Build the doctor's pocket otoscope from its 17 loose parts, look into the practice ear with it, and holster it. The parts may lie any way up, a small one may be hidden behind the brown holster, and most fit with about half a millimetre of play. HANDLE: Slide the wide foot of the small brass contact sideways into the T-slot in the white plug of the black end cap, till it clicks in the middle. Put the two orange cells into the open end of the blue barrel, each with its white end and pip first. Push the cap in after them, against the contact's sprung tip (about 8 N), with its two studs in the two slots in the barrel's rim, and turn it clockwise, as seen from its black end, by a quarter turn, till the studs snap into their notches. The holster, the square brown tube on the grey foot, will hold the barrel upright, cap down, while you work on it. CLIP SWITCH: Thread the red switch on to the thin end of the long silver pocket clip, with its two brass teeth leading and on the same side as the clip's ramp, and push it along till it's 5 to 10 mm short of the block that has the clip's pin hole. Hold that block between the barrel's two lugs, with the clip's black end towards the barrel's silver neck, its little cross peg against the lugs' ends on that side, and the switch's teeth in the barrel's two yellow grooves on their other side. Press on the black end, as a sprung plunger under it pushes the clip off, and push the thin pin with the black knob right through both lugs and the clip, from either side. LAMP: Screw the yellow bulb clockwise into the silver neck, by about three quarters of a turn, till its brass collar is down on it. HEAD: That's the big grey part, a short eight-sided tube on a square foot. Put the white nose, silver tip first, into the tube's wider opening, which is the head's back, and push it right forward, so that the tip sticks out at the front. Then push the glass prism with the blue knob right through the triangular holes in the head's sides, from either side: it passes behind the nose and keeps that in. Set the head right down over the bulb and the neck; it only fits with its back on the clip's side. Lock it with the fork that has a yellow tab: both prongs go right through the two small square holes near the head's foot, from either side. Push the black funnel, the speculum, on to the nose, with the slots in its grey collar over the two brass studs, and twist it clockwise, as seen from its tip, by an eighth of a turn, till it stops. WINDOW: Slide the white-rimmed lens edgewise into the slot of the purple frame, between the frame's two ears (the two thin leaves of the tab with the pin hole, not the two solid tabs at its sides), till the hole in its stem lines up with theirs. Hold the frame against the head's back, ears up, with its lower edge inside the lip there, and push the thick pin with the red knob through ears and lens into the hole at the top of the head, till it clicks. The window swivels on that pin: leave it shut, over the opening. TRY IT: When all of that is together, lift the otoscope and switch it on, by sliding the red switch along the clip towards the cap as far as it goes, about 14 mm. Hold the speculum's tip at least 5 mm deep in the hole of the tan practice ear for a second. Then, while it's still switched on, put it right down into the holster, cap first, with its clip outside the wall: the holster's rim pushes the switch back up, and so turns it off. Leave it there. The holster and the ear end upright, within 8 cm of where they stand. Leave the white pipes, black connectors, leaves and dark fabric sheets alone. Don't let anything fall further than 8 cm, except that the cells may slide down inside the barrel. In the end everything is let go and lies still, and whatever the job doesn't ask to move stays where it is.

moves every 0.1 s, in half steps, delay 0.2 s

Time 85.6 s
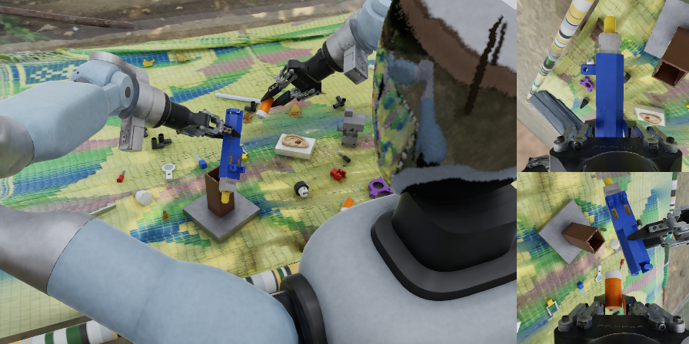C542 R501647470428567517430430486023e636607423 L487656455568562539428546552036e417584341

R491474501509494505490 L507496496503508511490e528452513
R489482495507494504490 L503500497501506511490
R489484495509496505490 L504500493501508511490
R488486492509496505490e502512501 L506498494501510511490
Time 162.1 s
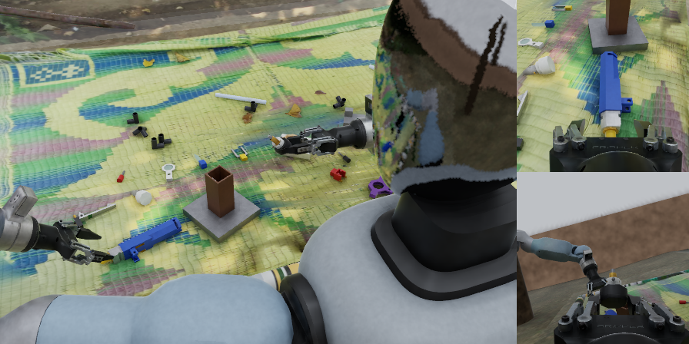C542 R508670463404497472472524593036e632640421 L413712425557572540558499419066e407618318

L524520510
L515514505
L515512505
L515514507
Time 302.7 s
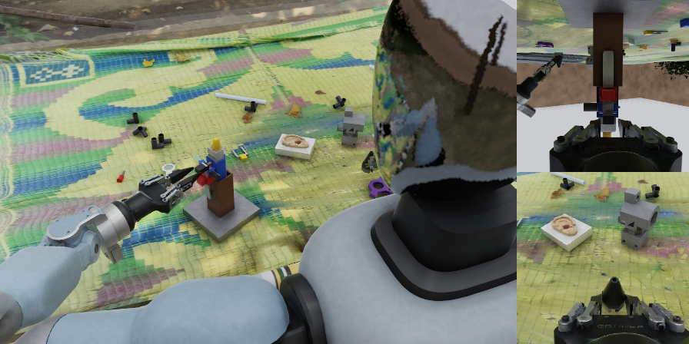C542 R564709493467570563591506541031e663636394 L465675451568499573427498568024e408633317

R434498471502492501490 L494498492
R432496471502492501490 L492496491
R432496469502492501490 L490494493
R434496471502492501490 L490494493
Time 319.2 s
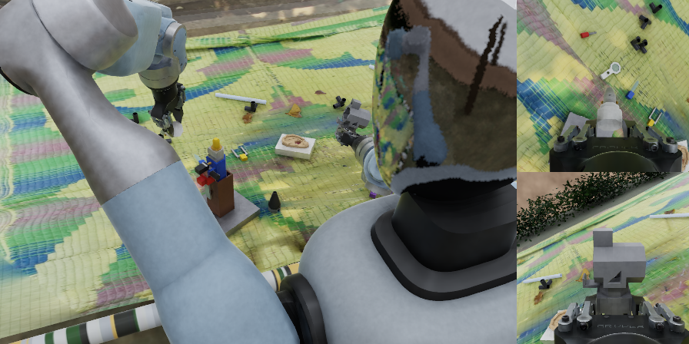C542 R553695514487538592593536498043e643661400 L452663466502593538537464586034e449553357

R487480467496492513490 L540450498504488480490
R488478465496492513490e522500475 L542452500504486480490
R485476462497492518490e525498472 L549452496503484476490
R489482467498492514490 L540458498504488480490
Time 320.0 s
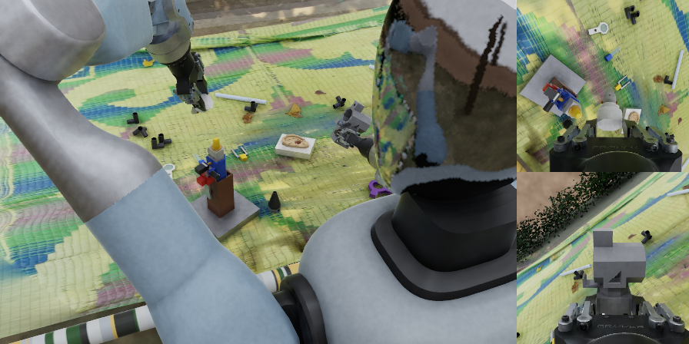C542 R548688501471539587584554504043e653658393 L470646465522587544507453588034e444551348

R484476457495490517490 L556466496499484475490
R490478470498494512490 L545472497500488481490
R487482467498492514490e517494478 L544474495500488479490e481510486
R486478458497490518490 L558470495500484473490e476514484
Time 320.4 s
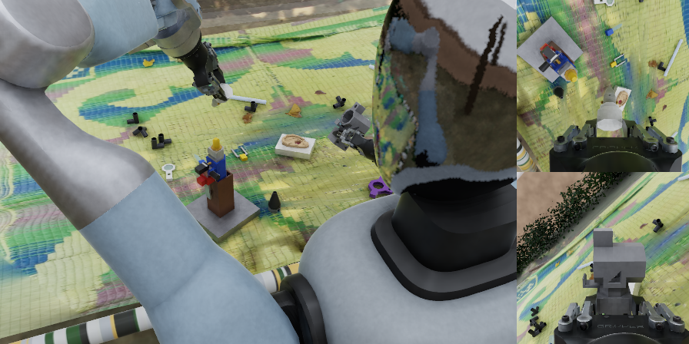C542 R545683493460538584577564508043e658654388 L482638465532582548488454588034e441551344

R491482468496494511490 L545480495500492481490
R489482467496492511490 L549488492498492480490
R485476460497490518490 L561484493496486472490
R490482470498494512490 L546488493498490480490
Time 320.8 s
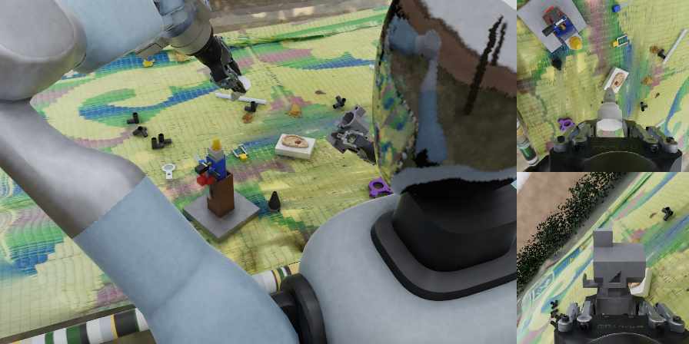C542 R543680486452536580569572510043e662652385 L492632464540576551474457586034e438553342

R489482467496494511490 L548492494498492480490
R485476460497490516490 L562490494496488474490
R489480469498492512490 L549496492496492480490
R489486467496492511490 L551498491494492479490
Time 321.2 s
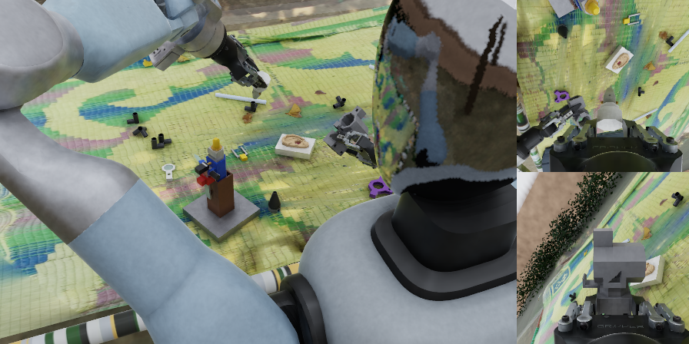C542 R541675479444532577560579511043e665648382 L503629464548569553459464584034e436555341

R487478460497490516490 L562496494492488472490
R491482468498494512490 L553500491494494479490
R491484468496494511490e509492484 L551504491493494481490e483524514
R485478460495490515490e512488481 L562504494493490475490
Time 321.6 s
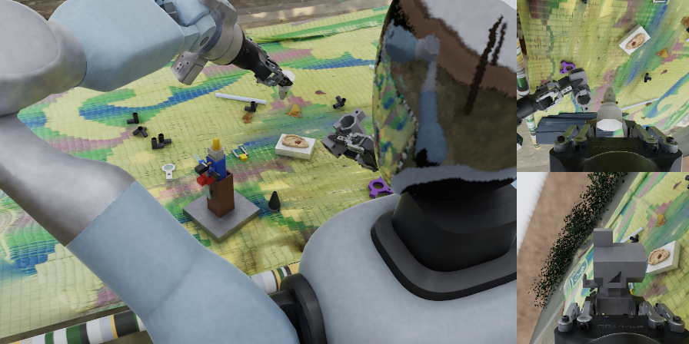C542 R539672473437528572552585512043e669643379 L515627463556563554448476582034e434557343

R487482467496492513490 L559506491494496477490
R489484469496494511490 L557516490494498479490
R488482465498492514490 L562518494492494477490
R488480465498492514490 L566526491490496478490
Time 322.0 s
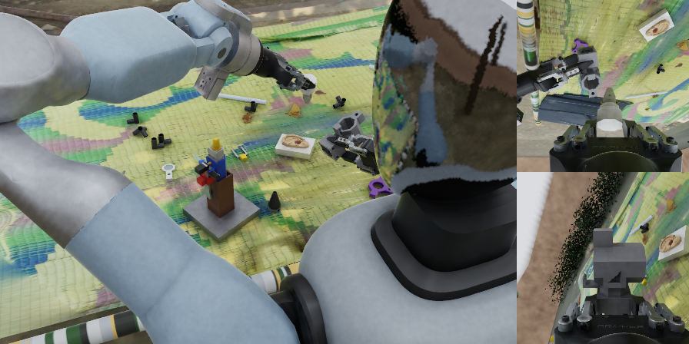C542 R537668466431524568543590512043e671641376 L526628462562556555441488580034e432562346

R494492479498496508490 L538516493493500488490
R495492484498496506490 L522520496498500493490e495522517
R495490484498496506490 L523522501498498493490
R493490481500496506490 L524530497496500493490
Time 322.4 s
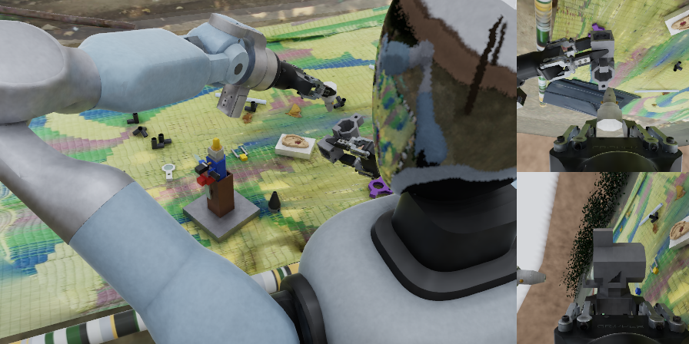C542 R535665461427519565535593512043e672638374 L535631461567550554438499578034e431566351

R495490484500496506490 L519522500
R495494488 L515518500499500498490
R497494491499498502490 L515514500499500498490
R497494491499498504490 L513512500499500496490
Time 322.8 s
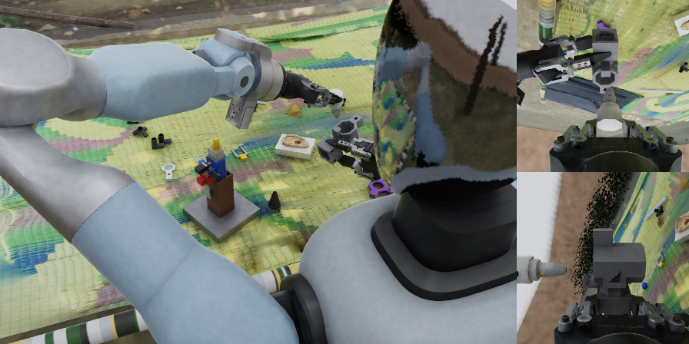C542 R534664459425517564531594512043e673636374 L539635461569549554437502578034e431569353

R497494491 L511512499
R495496490499496502490 L511512499499500498490
R497494491499496504490 L511512499497500497490
R499496496 L508506500
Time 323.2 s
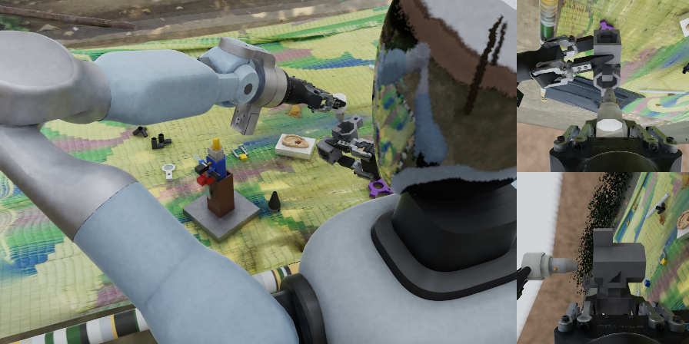C542 R534663457424516562529595511043e673636374 L541638461570548554437504578034e431570356

hold
hold
hold
hold
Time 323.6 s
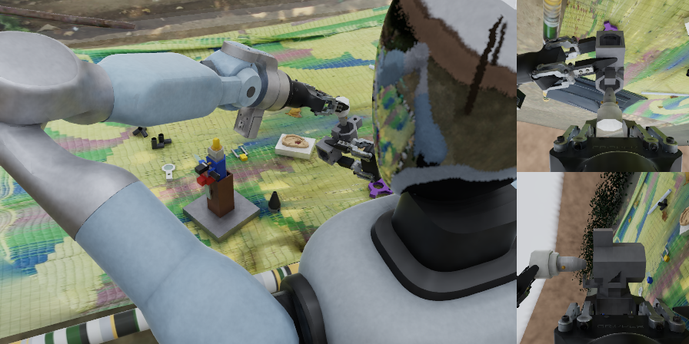C542 R533663456423515561528595511043e673635374 L542639461570548553437506578034e432571357

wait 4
L502508501498498499490
L504514499496496499490
L507522498
L509526499
L509530499
L506532500
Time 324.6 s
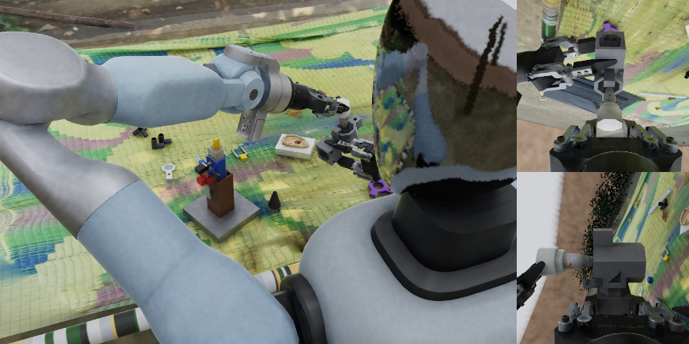C542 R533663456423515561528595511043e673635373 L543642462569547554436507576034e432572358

L502520499
L502518501
L502518501
L502522501
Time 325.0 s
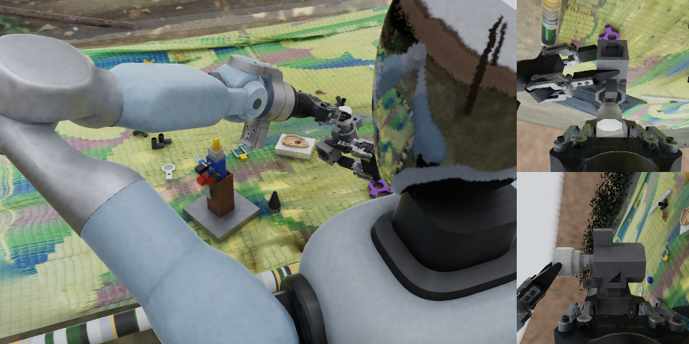C542 R533663456423515561528595511043e673635373 L545646462570548554436507576034e433573361

L500514500
L500512500
L501514502
L502518501
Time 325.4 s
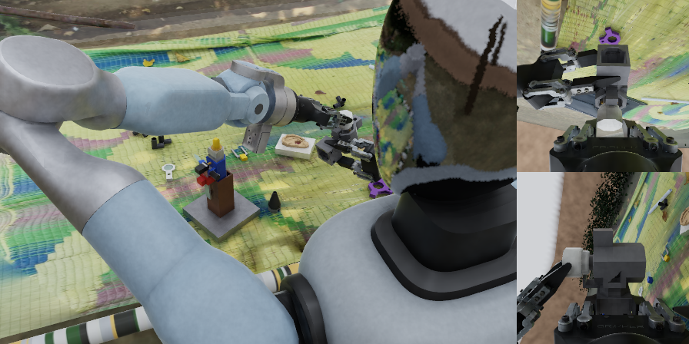C542 R533663456423515561528595511043e673635373 L545648462570548554436507576034e433575362

L502516501
L498510501
L498506499e496510501
L498504499
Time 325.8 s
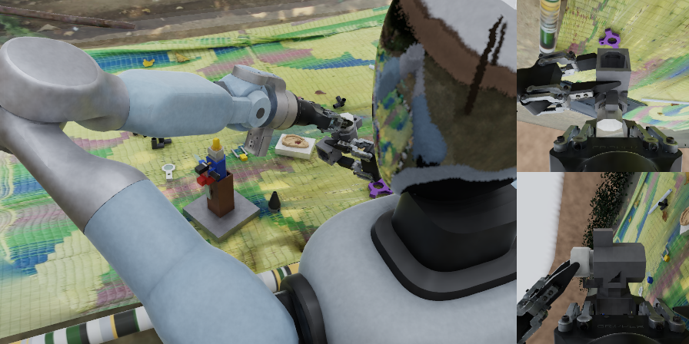C542 R533663456423515561528595511043e673635373 L546651462570548554436507576034e434576363

hold
hold
hold
L498502501
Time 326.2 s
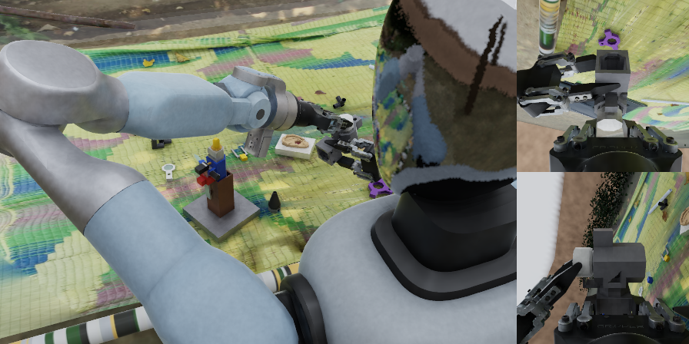C542 R533663456423515561528595511043e673635373 L546651462570548554436507576034e433577363

L498502501499498502490
L499502502
L502502499
L504502499
L504502499
L502504499
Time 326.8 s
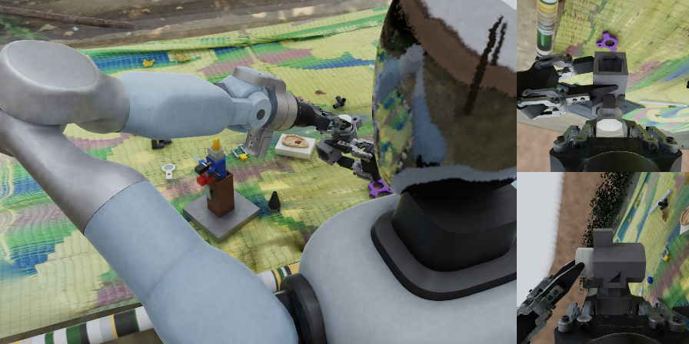C542 R533663456423515561528595511043e673635373 L545652463569548554435507576034e433577364

L502504501
L502506501
L502506501
L502510501
L503514503
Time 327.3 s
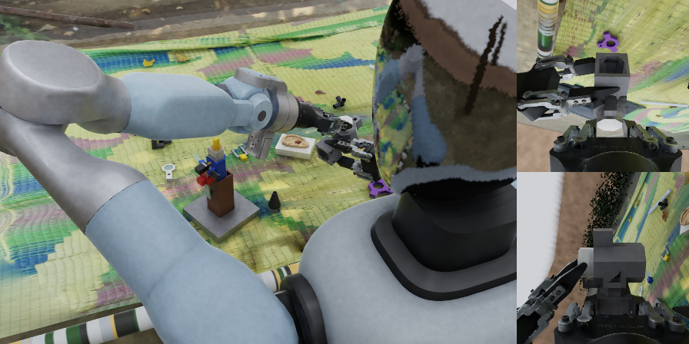C542 R533663456423515561528595511043e673635373 L546653463569548554435507576034e433577364

L503516503
L503516503
L502512501
R497496497 L500510500
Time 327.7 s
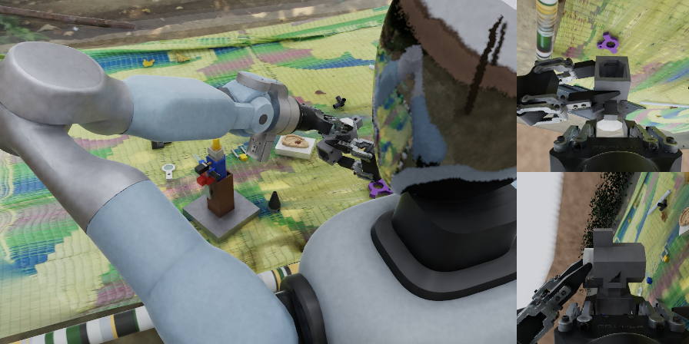C542 R534663456423516562528595511043e673635373 L547654463569548554435507576034e434578365

R497494497 L501508498
R497494497 L501508498
R497496497 L501508498
R497494497 L500508500
R497494497 L500508500
R497494497 L501508498
R497494497 L500500500
R497494497
R497494497
R497496497
R497496497
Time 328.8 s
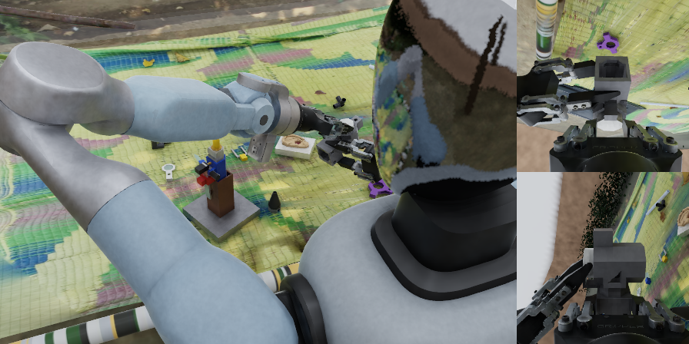C542 R534663457423516562528595510043e673635373 L547655463569548554435507576034e434578366

R499498498
R500502500500500500490
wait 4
L500502500500500500514
L500502500500500500509
L500502500500500500507
hold
R503502503
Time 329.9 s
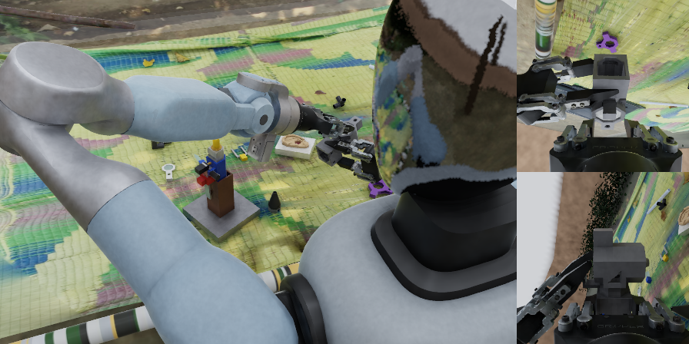C542 R533663456423516561528595511043e673635373 L547655464569548555435507576042e434578366

hold
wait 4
L488484492
L477466485
L481468492
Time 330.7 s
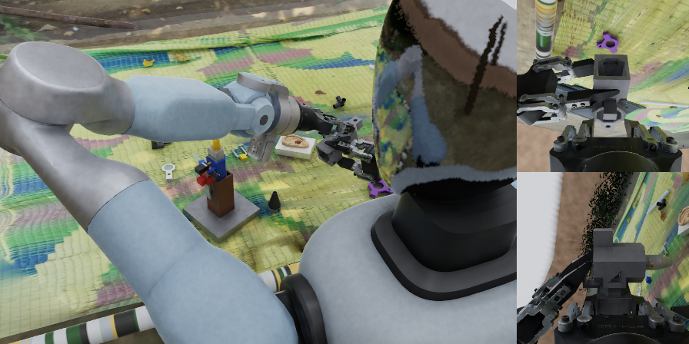C542 R534663456423516562528595511043e673635373 L547655463569548554435507576042e434578365

L494482500
L500492500
L499492502
L499492504
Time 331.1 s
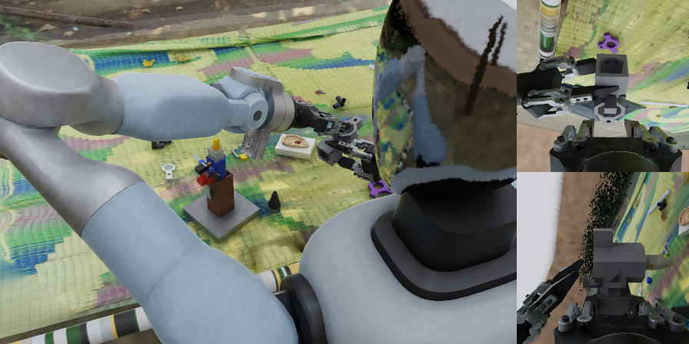C542 R534663456423515562528595511043e673635373 L544652461569549554435507576042e432576362

L499492504
L497492503
L497492503
L499492504
L499492504
L499492504
L499492504
L499492504
L499492504
L499494504
L499496502
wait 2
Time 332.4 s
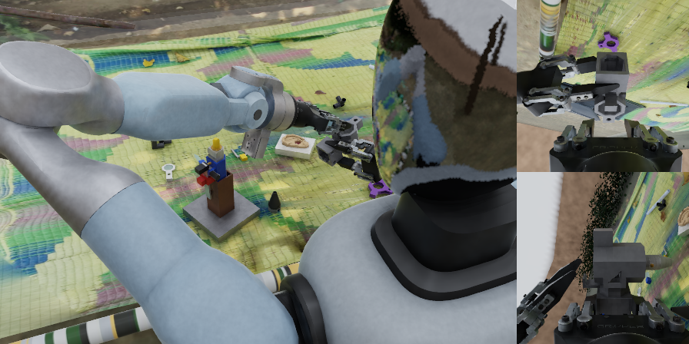C542 R534663456423516562528595511043e673635373 L544651461569548554435507576042e432576361

L472462504502498501517
L446428504501496502517
L440410532501492502512
L446414553501490504500
L448434559502490507500
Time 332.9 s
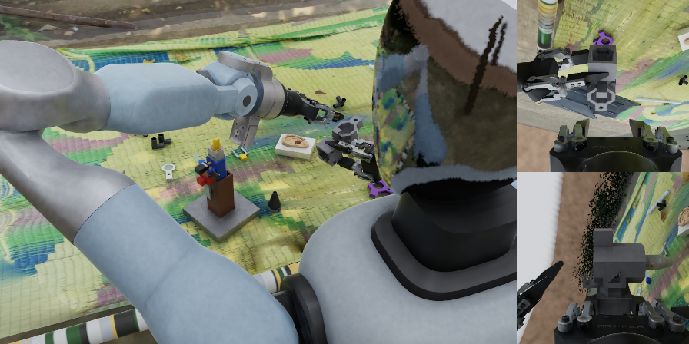C542 R534663456423516562528595511043e673635373 L538643462567549555434507575057e430573356

L454450555503490505500e502498501
L455464551499490504500e501504504
L471478533499494502500
L467486534499492502500
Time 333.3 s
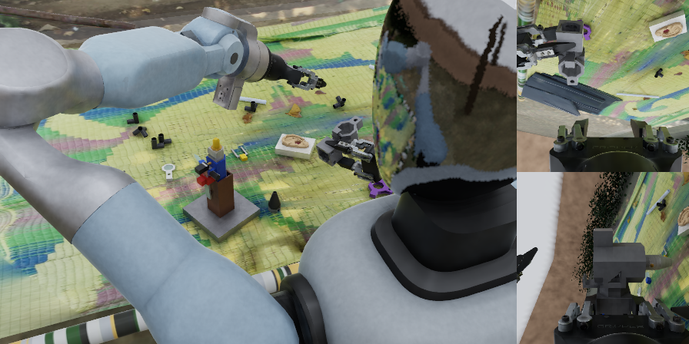C542 R534663456423516562528595511043e673635373 L528631473561552559429504570058e431569354

L455492538499490504500
L441488549498488506500
L463492531499494504500
L461500530499492504500
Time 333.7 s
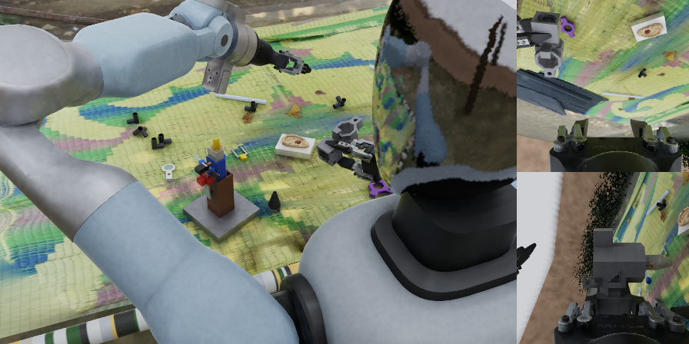C542 R534663456423516562528595511043e673635373 L521628479557553562425504566058e431569355

L448514534496490505500
L435518541494488505500
L459514525497492503500
L462520522497492503500
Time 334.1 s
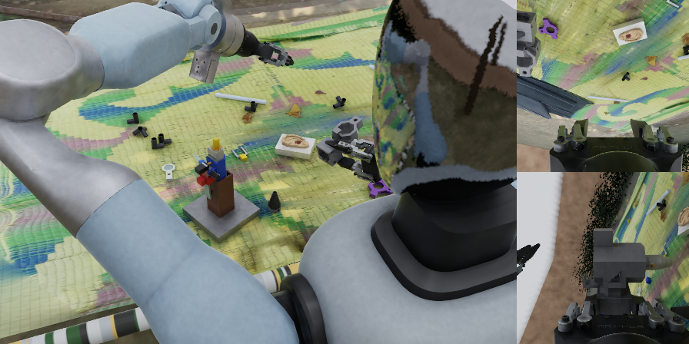C542 R534663456423516562528595511043e673635373 L510628487551557565421502561058e433569356

L451532525494490505500
L437542529494488506500
L461528519497492503500
L464532514495494503500
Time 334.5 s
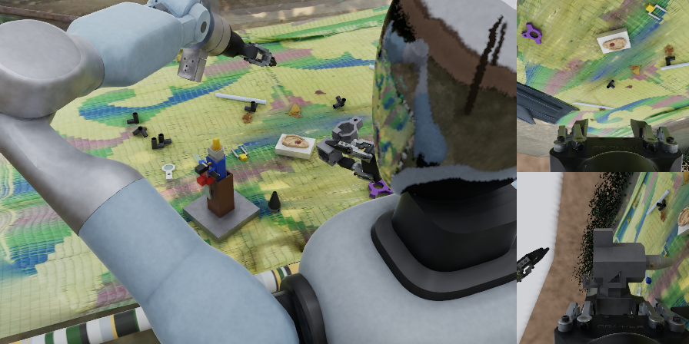C542 R534663456423516562528595511043e673635373 L501632492545560566417502555058e433570358

L455544516495492503500
L442556518494488505500
L465538510497492503500
L468538509495494503500
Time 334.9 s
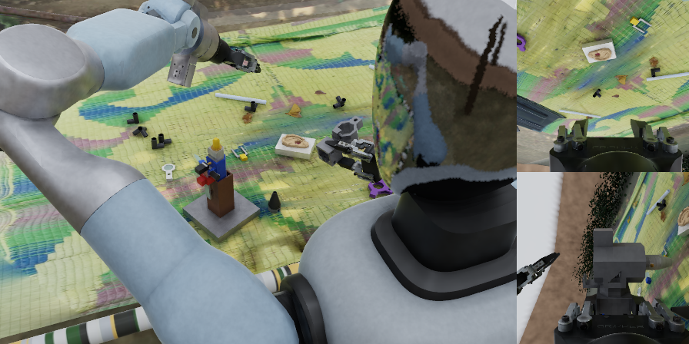C542 R534663456423516562528595511043e673635373 L493639495540563567414501550058e433572360

L459548510495494503500
L449564509494492505500
L469542505498494501500
L470540503496494501500
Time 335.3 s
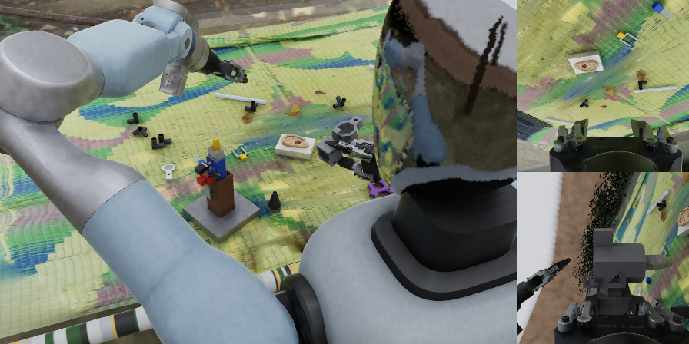C542 R534663456423516562528595511043e673635373 L485648498535566567411501546058e433575362

L463552505495492503500
L455568505494492505500
L474546503496496501500
L474544503496496501500
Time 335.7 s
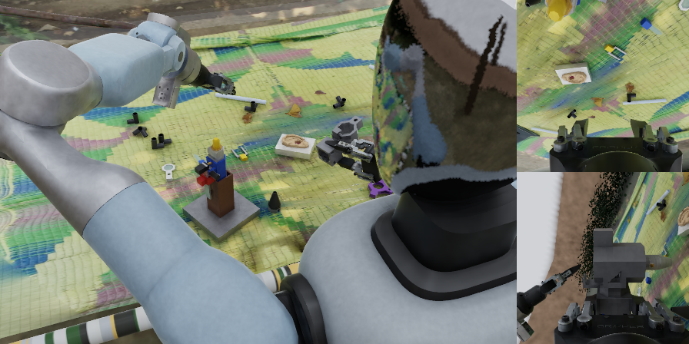C542 R534663456423516562528595511043e673635373 L478657499531568567409500542058e432578363

L468554503495494503500
L460572500494492505500
L475546499497496503500
L480544498498496501500
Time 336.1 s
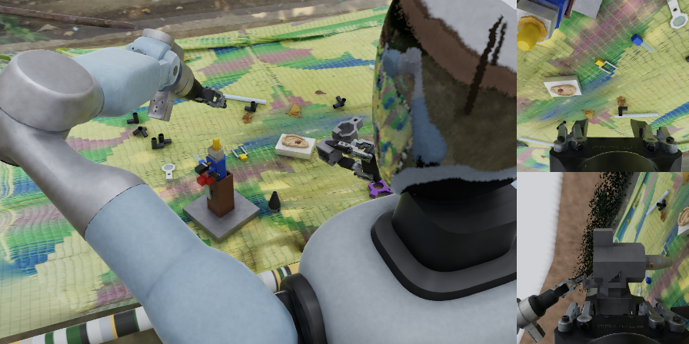C542 R534663456423516562528595511043e673635373 L471667499527570566407500538058e432582365

L473554500498494501500
L465576498493494502500
L476550497496496501500
L479546500498496501500
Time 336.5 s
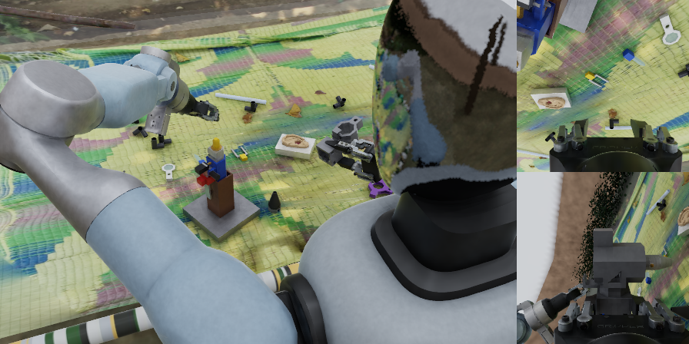C542 R534663456423516562528595511043e673635373 L466677499524572565406500535058e431586367

L475556499498496501500
L470576495495494503500
L482550497
L487548500498498501500
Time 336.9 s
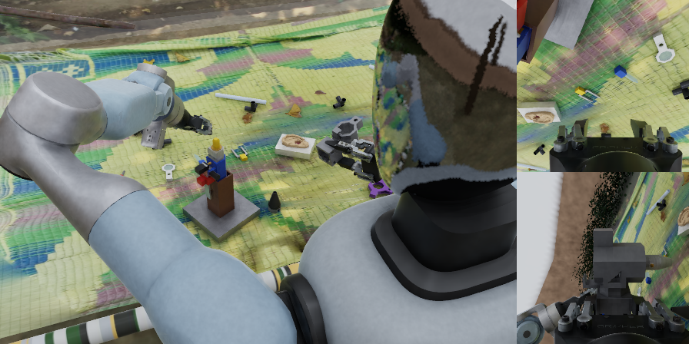C542 R534663456423516562528595511043e673635373 L461687499521574564405500532058e431591369

L484560505498498501500
L481574500496496501500
L488552498
L494538505
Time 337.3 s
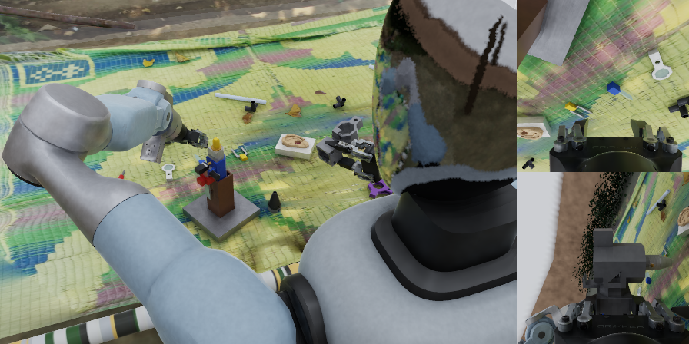C542 R534663456423516562528595511043e673635373 L458698499519575563404500530058e432596372

L497536510
L500538508e505534512
L498532508
L500524506498498499500
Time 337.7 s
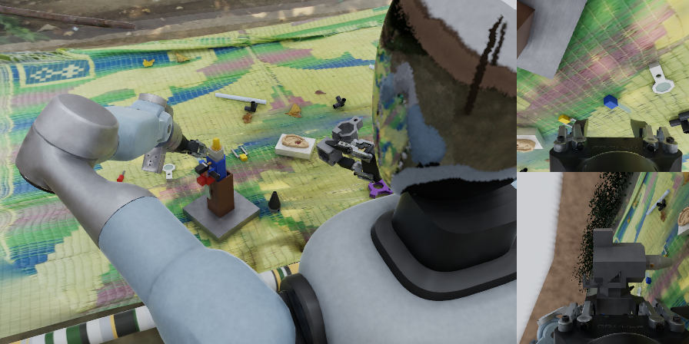C542 R534663456423516562528595511043e673635373 L457706501519576563404500529058e433601374

L500520506
L503516505
L501518504
L501518504
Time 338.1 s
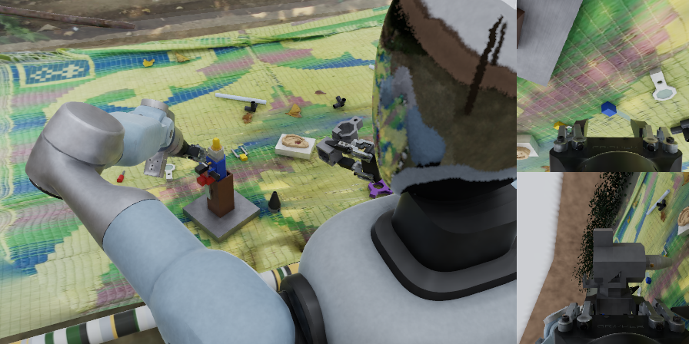C542 R534663456423516562528595511043e673635373 L457710502518576562404500528058e434605376

L501516504
L501510502
L502506501
hold
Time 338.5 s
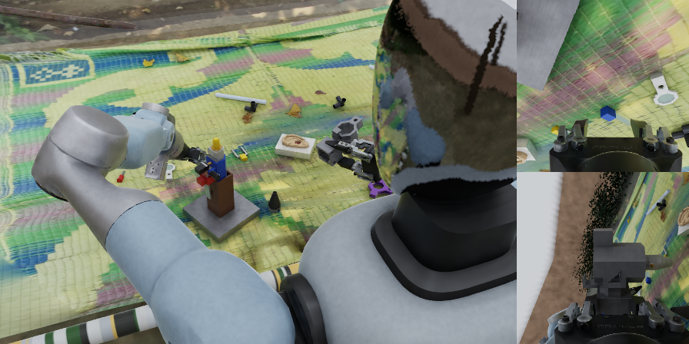C542 R534663456423516562528595511043e673635373 L457713502518576562404500528058e435607377

hold
hold
hold
hold
hold
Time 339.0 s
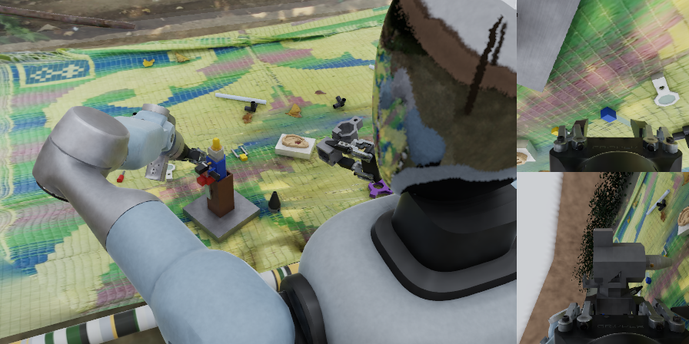C542 R534663456423516562528595511043e673635373 L457713503518576562404500528058e436608378

L503508509499500502486
L505518516499500502486
L509524517500500500490
L503524518
L502520520
